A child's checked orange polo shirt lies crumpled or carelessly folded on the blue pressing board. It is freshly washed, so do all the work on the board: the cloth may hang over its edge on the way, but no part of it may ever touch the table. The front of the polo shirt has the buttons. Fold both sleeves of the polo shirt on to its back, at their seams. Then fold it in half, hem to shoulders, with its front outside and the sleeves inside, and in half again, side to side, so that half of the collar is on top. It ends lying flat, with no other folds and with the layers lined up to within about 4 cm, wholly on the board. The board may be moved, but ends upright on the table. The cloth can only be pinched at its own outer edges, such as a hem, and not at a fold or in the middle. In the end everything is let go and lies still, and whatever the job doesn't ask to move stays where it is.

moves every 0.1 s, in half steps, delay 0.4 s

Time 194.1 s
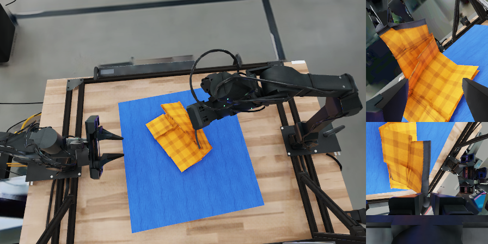C568 R502659322431572507436444447012 L450678304599512505497563422049

R511426478493498535490
R511430476502496537490
R512432474508496536490
R512436474511496536490
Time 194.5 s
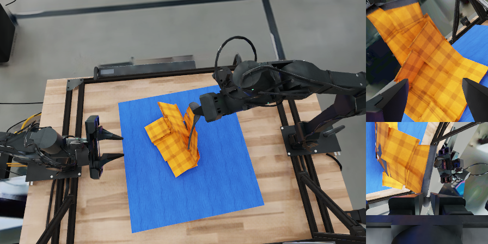C568 R503645318417555500451426454012 L450678304599512505497563422049

R512436474512498534490
R509438474512498534490
R512436474513496535490
R507462485509498522490
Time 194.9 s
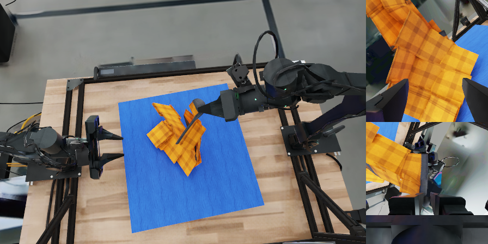C568 R505631313405532498473417451012 L450678304599512505497563422049

R504488495502500507490
hold
hold
hold
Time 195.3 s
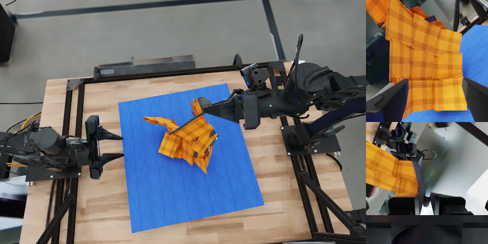C568 R507619308401510497494418444012 L450678304599512505497563422049

hold
hold
hold
hold
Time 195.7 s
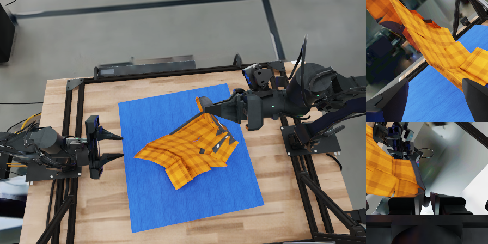C568 R507618307400509497494418444012 L450678304599512505497563422049

hold
hold
hold
hold
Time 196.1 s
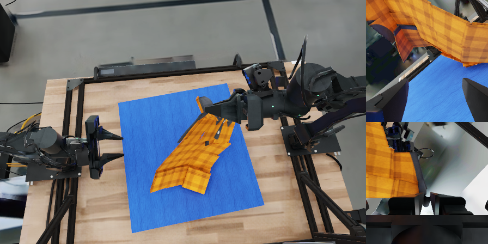C568 R507618307400509497494418444012 L450678304599512505497563422049

hold
hold
hold
hold
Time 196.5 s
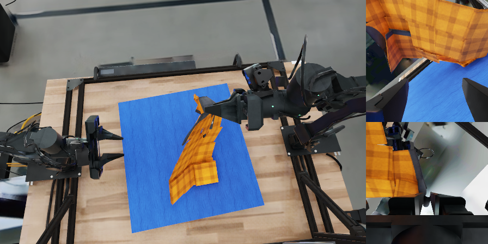C568 R507618307400509497494418444012 L450678304599512505497563422049

hold
hold
hold
hold
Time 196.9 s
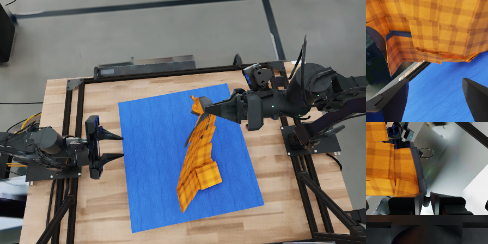C568 R507618307400509497494418444012 L450678304599512505497563422049

hold
hold
hold
hold
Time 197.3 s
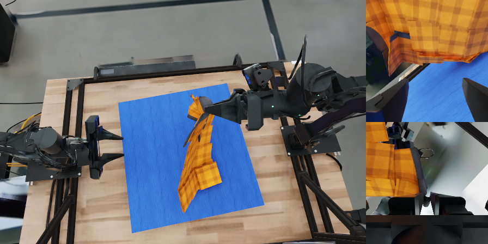C568 R507618307400509497495418444012 L450678304599512505497563422049

hold
hold
hold
hold
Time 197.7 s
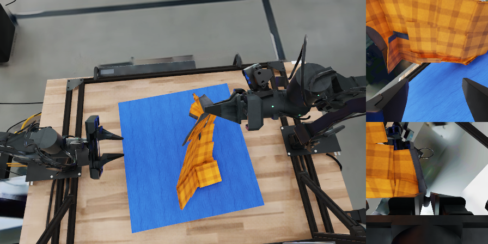C568 R507618307400509497495418444012 L450678304599512505497563422049

hold
hold
hold
hold
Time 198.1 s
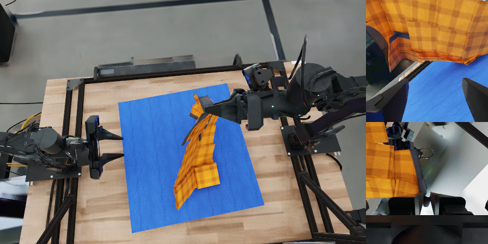C568 R507618307400509497495418444012 L450678304599512505497563422049

hold
hold
hold
hold
